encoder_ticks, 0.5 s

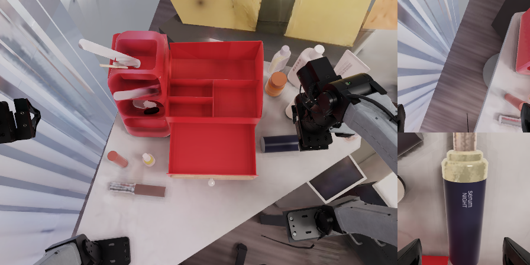R joints 11 81 59 -68 -1 104, 222 -264 93, -2 2 -100, -100 5 2, 68. L joints 12 78 97 -83 6 12, 280 350 296, 46 -1 -89, -3 -100 0, 98. Camera 57 23 798, 28 -4 -96, -14 -99 0
2170,2974,2716,1274,2034,3229,68,2185,2930,3155,1105,2116,2185,98

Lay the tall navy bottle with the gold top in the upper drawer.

2133,2973,2684,1280,2041,3203,68,2185,2930,3155,1105,2116,2185,98
